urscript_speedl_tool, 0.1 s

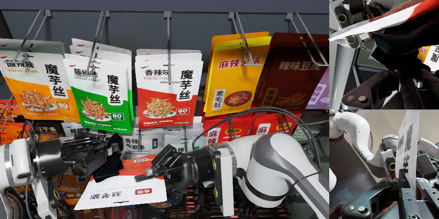R -41 602 318, -92 -15 -35, -9 -80 60, 8. L -96 571 388, 93 13 33, -36 31 88, 10. Camera 1326, 1 76 65, 100 -2 0

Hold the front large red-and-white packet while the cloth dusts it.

speedl(in_tool([0.021, 0.001, 0.003, 0.02, 0.06, -0.02]), a=5) # right
rq_move(234) # right
speedl(in_tool([0.024, 0.111, 0.030, -0.11, -0.03, -0.03]), a=5) # left
rq_move(255) # left
